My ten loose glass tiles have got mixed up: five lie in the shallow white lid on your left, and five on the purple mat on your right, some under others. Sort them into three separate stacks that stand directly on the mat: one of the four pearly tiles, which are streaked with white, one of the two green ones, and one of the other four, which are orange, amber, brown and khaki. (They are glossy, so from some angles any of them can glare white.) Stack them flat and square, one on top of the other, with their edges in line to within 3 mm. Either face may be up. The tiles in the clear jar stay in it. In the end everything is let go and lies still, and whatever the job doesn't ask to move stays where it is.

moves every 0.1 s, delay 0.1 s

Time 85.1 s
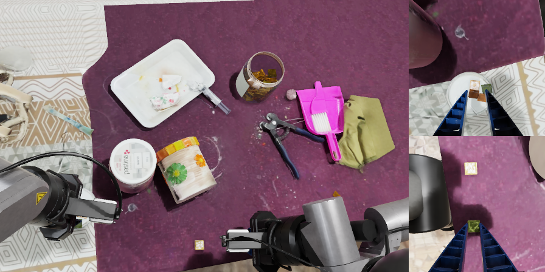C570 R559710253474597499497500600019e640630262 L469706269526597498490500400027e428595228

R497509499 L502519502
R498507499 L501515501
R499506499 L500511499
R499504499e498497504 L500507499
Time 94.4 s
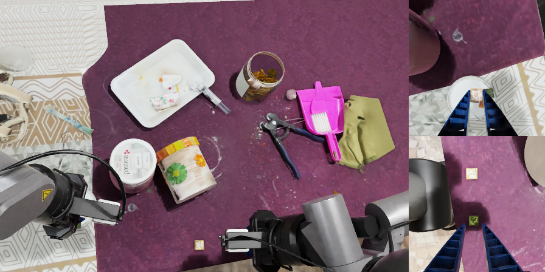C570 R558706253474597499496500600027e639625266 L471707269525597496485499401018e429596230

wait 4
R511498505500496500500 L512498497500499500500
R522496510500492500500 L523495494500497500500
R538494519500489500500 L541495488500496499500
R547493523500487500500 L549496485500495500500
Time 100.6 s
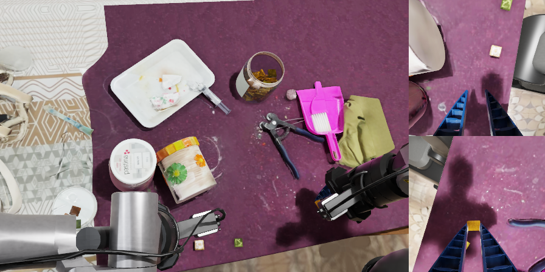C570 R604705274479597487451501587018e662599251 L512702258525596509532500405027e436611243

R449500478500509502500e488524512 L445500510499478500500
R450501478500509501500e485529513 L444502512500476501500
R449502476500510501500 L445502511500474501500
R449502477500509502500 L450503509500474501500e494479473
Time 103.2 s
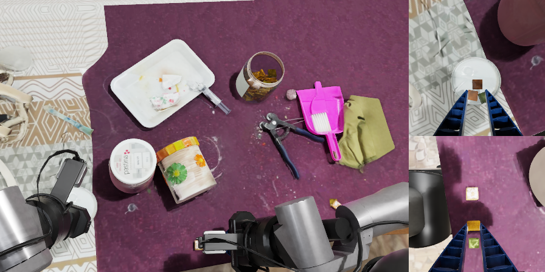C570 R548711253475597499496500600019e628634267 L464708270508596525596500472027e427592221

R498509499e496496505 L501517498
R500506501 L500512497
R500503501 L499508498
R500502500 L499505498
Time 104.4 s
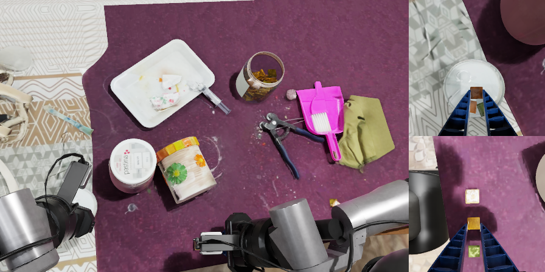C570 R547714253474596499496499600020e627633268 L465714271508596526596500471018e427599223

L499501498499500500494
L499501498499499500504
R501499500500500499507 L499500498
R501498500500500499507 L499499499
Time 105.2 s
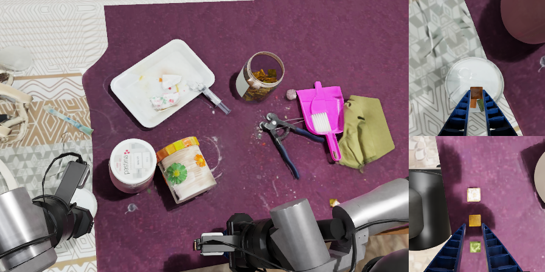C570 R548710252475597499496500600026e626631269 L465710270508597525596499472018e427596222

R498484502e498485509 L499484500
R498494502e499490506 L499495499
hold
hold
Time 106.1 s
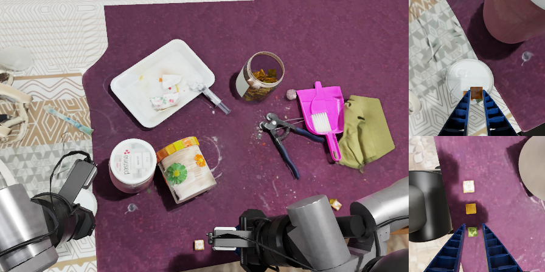C570 R554705254474597501502499600026e633625269 L468705269510597524591500459018e427592221

R551495515500514500500 L540490492500525499500
R551495514500513500500 L544491492500525499500
R552496514500512499500 L550493490500526499500
R552497514500512499500 L554495490500526499500
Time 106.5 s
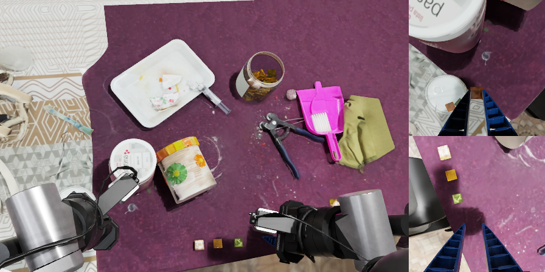C570 R574703260474596506520500598026e652614259 L484701265518597518571500429018e428596225

R552499514500512500500 L557498489500525499500
R553499514500512500500 L558500489500524499500
R555501515500513499500 L559503489500523499500e524553532
R554502515500513499500 L559505489501521499500e531553533
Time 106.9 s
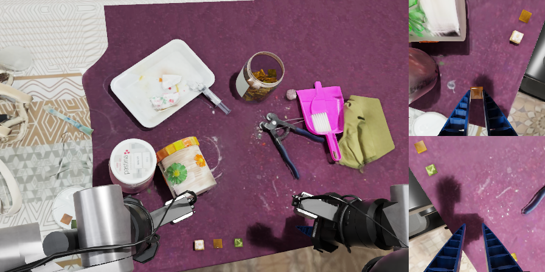C570 R594702266475596510536500593026e665600246 L506701260523597510541500409018e433611236

R554503514500513499500 L559509489500518499500
R555503514500514499500 L556512489500518500500
R548504512500513499500 L548513491500515500500
R541505511500511499500 L540513491500511500500
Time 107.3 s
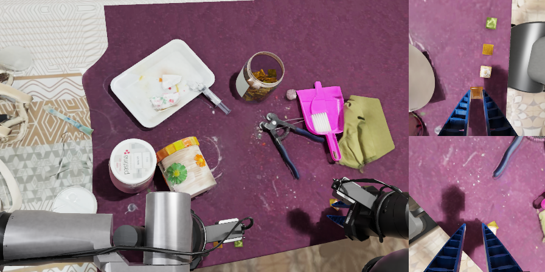C570 R615703271477596514552500585026e669590235 L529705255526597504516500401018e448629249

R528504507499508499500 L527511494500507500500e527507521
R521504505500506499500 L519509496500505500500e520498519
R510502503 L508505500501503501500
R505501500 L503501500
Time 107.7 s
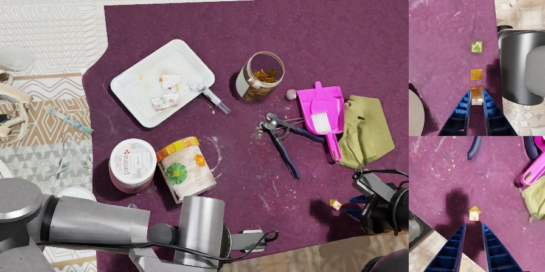C570 R626704274480596516561499579026e670587232 L540709253526596502507500400018e459634256

hold
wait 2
R498507500500502500500 L505503500
R496513501499503500500 L511506501
R494518500499502501500 L513508501
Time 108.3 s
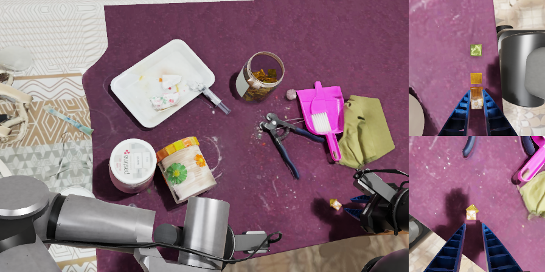C570 R626706274480597517563499578026e670588233 L541710253526597502507500400018e461634257

R496519501500502500500 L512508502e514497512
R497515499 L506507500e509492512
R498511498 L501505501
R500507499 L499504500
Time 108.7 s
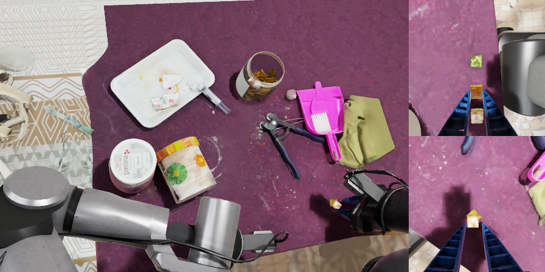C570 R624712275480596517564499576026e669593236 L545713253526597502507500400018e465634260

R499505499 L500502501
R499503500500500500494 L501501500500501500514
R499502500500500500494 Le502495504
R499501499500500500488 L500501500499500500496e501495504
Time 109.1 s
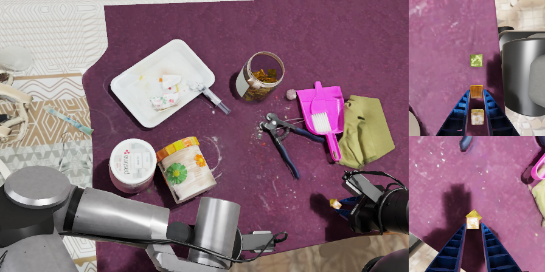C570 R624714275480597517564499576023e669594236 L545713253526597502506500400026e465634260

R500501499500500500488 L499501501500500500490
R499500499499500500490 L499500501500500500494
R499500500499500501494
R500500501500500500494
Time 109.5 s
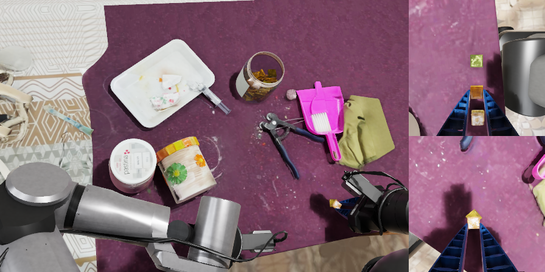C570 R624714274480597516565500576018e669594236 L545713253526597501506500400020e465633261

R500501501501500500494
R500501500500500500504
R499500499
L500499500500500500507
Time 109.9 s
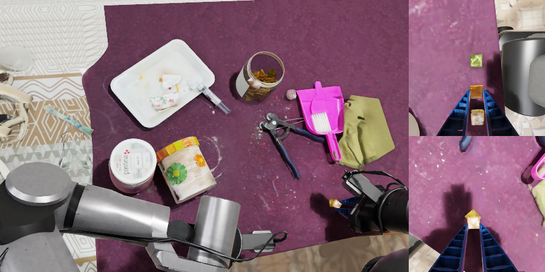C570 R624714275480597517565500576018e669594236 L545713253526597501506500400020e465633261

R500499499 L500499500500500500507
R500494500 L501494500500500500505
R500490500 L500490500
R500482501 L500482501e501484511
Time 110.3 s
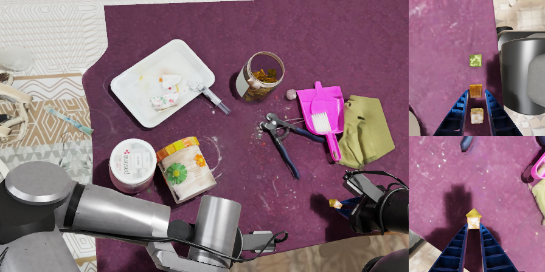C570 R624712274480597517565500576018e669593236 L545712253526597501506499400027e466632262

R499476501 L500476501e502479513
R499483503 L500485502
R499494503 L500495501
hold
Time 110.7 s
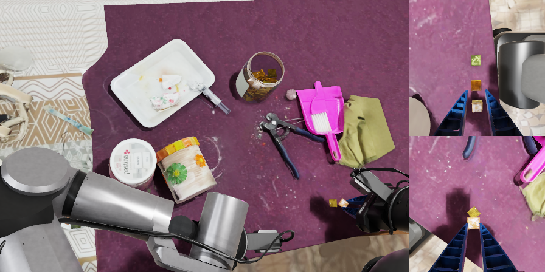C570 R624706274480597517565500576018e670589234 L545705253526597501506500400027e465626265

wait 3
R488498497500496500500 L488495502500502500500
R476496493500492500500 L476491504500505500500
R458495489500488501500 L460488507501507500500
R449495487500486501500 L450486508500508500500
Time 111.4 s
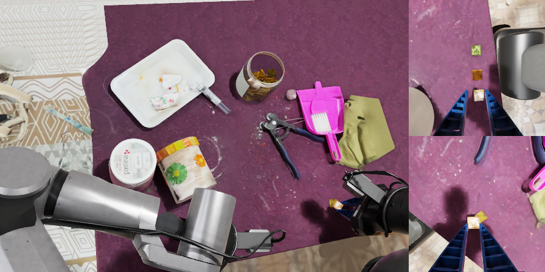C570 R616705272480597515557500582019e669592237 L536702254526597499498500400027e456619262

R443496485500485501500 L444488509500507500500
R443497485500486501500 L444490510501507500500
R442498485500486501500 L442493508500507501500
R443499485501486501500e478541528 L442496508500506501500
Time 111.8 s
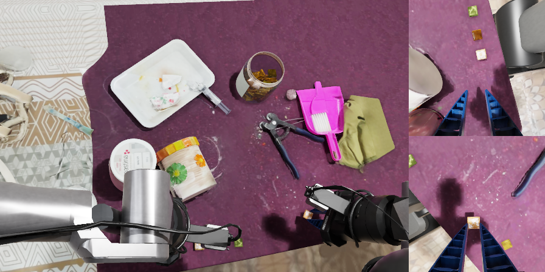C570 R594704266478597510540500592019e664603247 L514698258526596496485500401027e439604250

R442500485500486502500e473544527 L441499510500505501500e476473459
R442501483499487502500 L441501508500506501500e482478461
R443502484500487501500 L442504508500506500500
R444502485500487501500 L441505508499505500500
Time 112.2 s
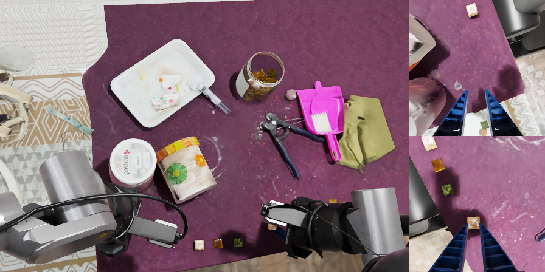C570 R575704261475597506524500597019e653617257 L493697261525597494474501403027e431594237

R445503484500486501500 L441509507499505501500
R445504484500486500500 L441511507500506501500
R452505486500487500500 L449513505499506501500
R459505489500488500500 L457513504499504501500
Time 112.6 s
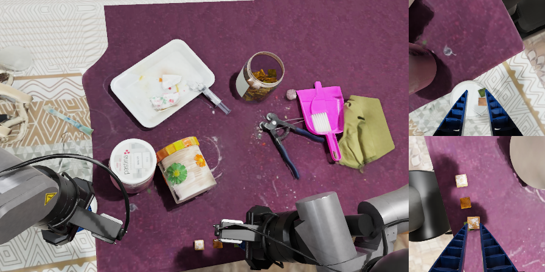C570 R550706255474597501503500600019e632628268 L468701266524597491463501407027e429589230

R473505492500492500500 L471511501499503500500
R480503494500494500500 L479510500499502500500
R491503497500497500500e487494507 L490506499
R496501499e494493506 L496503498
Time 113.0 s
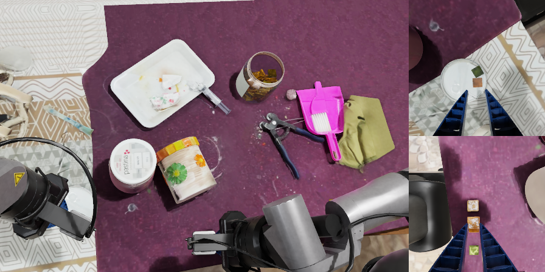C570 R542707252474596498494500600019e622631271 L459704267524597490459500409027e429590229

L500502497
L500502497
L500502498
L499502498
L499502498
L499501498
L499501498
L499501498
L500501498
L500501498
L499502498
L499501498
L499501498
L500501498
L500501498
L499501498
L499501498
L499501498
L499502498
L499502498
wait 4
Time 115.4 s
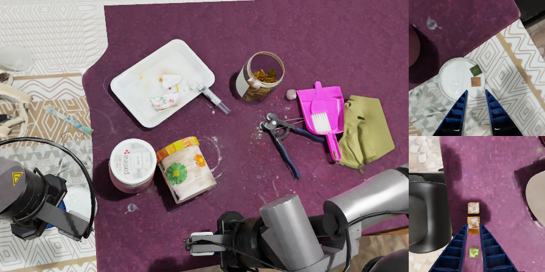C570 R542707252474597498494500600019e620630272 L459704267524597489459500409027e429591229

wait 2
R494502500 L502505500
R488505499 L504510500500499500500
R486506498500501500500 L504514500500498500500
R488507498e485499504 L503515500
R494506499e490496504 L502512499
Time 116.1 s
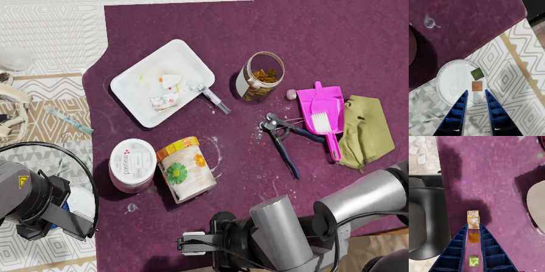C570 R537710252474597498495500600019e616631273 L460709267524597490461500408027e429594231

R498504500 L501509499
R500503500 L500506500
R499502499 L500504500
R500502499500501500514
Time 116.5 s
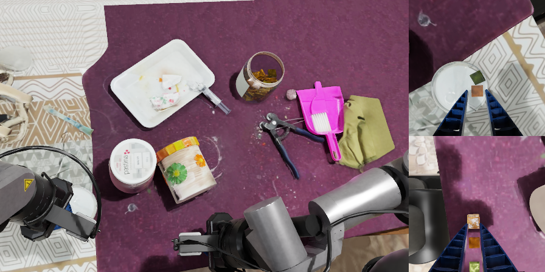C570 R537711252474597499495500600019e614630274 L461712267524597490461500408027e429596232

R500501499e498496503
R500500499500500500496e498495503
R499499500500499500489
R499500499500499500494
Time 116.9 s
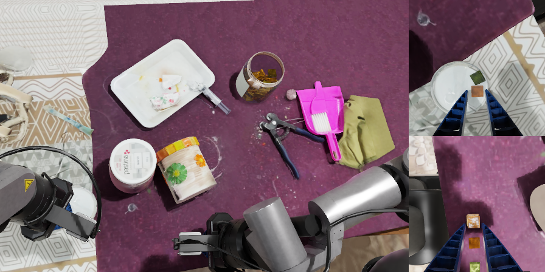C570 R537711252474597499496500600023e614629274 L461712267524597490461500408027e429596232

hold
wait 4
R500499500500500500507
R500498500500500500507
R500494500500500500505
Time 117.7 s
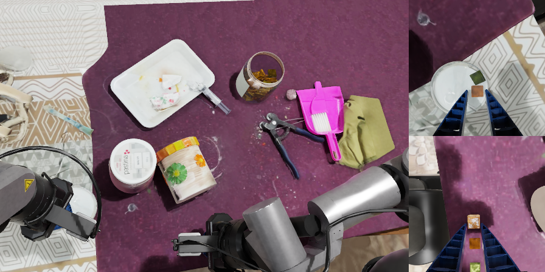C570 R537711252474597499495500600024e614629274 L461712267524597490461500408027e429596232

R500489500
R500488501
R500489501
R500491501e497487507
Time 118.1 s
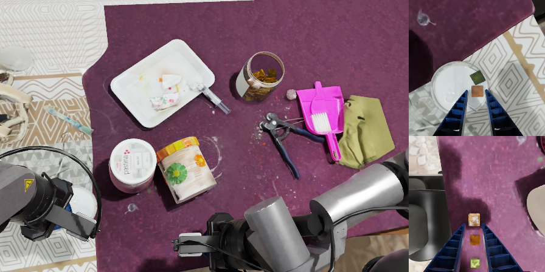C570 R537707252474597499495500600027e613627275 L461712267524597490461500408027e429596232

R500493501e497486507
R501494502
R501494500
R501493500
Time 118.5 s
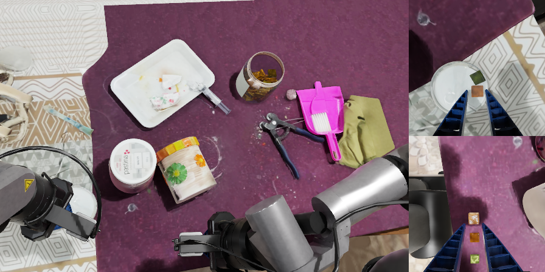C570 R537705252474597499495500600027e612624277 L461712267524597490461500408027e429596232

R500494500
R500497501
Re499493503
Re499494503
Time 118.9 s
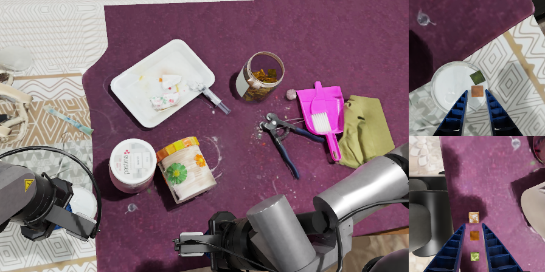C570 R537703252474597499495500600027e612623277 L461712267524597490461500408027e429596232

hold
hold
hold
R500507499500501500509 L500501500
R499515499500501500509 L500503500
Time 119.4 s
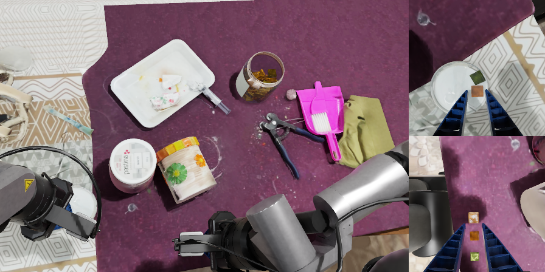C570 R536704252474597499495499600029e612622278 L461712267524597490461500408027e429596232

R498522498499500500505 L500503500
R498524498 L500503500
R499518498 L500503500
R500513497 L500503500
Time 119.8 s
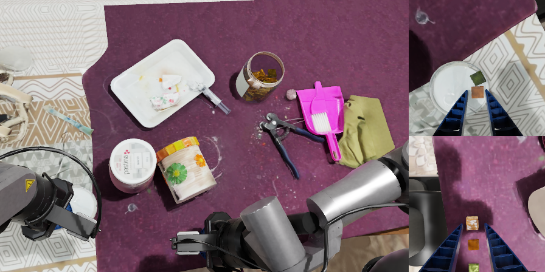C570 R536712252474597499496500600035e611626276 L461714267524597490461500408027e429597232

R499508498 L500502500
R500506499 L500501500
R499502499500500500494 L499501500500499500494
R500501499500500500494 L499500500500499500494
